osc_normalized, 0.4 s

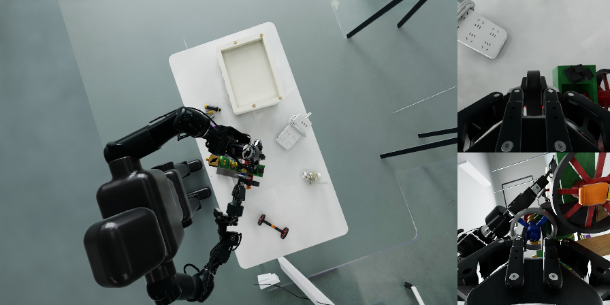R 366 -4 198, 52 86 0, -22 13 -97, 24. L 488 66 161, 40 -24 -89, -54 -84 -1, 21. Camera 334 84 1414, 1 4 -100, 95 -32 0

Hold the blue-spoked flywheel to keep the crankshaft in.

[-0.003, 0.004, -0.002, -0.053, -0.091, 0.001, 0.53, 0.000, 0.000, 0.000, 0.000, 0.000, 0.000, 1.00]
